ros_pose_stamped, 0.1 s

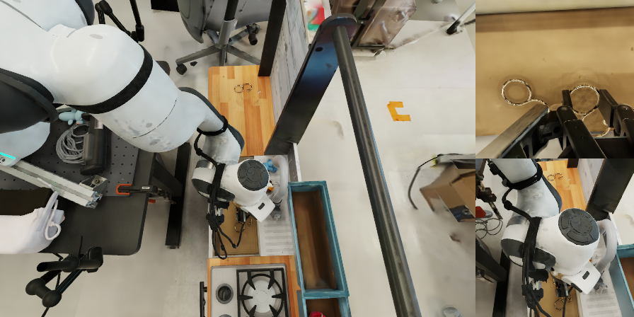R 588 -105 53, -8 -5 -100, -9 100 -4, 35. Camera 592 -215 849, -3 33 -94, 100 8 0
pose: {position: {x: 0.5879, y: -0.1047, z: 0.0526}, orientation: {x: 0.044, y: -0.998, z: 0.021, w: 0.039}}
gripper: {position: 0.0348}

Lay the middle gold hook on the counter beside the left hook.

pose: {position: {x: 0.5813, y: -0.1021, z: 0.0646}, orientation: {x: 0.044, y: -0.998, z: 0.021, w: 0.046}}
gripper: {position: 0.0001}
